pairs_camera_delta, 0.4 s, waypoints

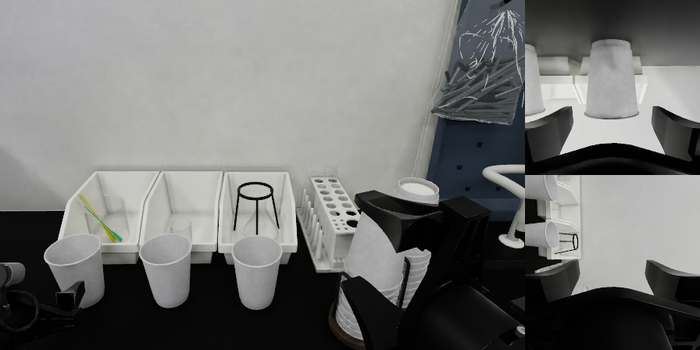R 87 63 292, -40 -41 82, 2 -90 -44, 84. L -323 174 521, -2 -19 98, -100 -1 -2, 85. Camera 488, 2 -90 -44

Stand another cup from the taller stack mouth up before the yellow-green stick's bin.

done
